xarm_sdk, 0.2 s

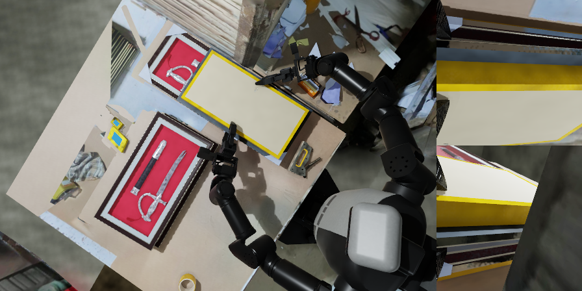R 546 -397 84, 72 59 -37, -6 -48 -88, 62. L 558 -145 86, 30 -76 -57, -2 -60 80, 66. Camera 555 17 1343, 1 -5 -100, -87 -49 2
right.set_servo_cartesian([545.6, -397.1, 84.2, -112.9, -18.0, -43.4])
right.set_gripper_position(572)
left.set_servo_cartesian([558.0, -145.5, 86.2, 125.5, -11.3, 13.8])
left.set_gripper_position(607)

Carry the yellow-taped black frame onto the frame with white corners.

right.set_servo_cartesian([543.8, -395.0, 81.4, -113.4, -17.8, -43.0])
right.set_gripper_position(220)
left.set_servo_cartesian([556.6, -148.4, 88.0, 125.3, -11.2, 13.4])
left.set_gripper_position(232)
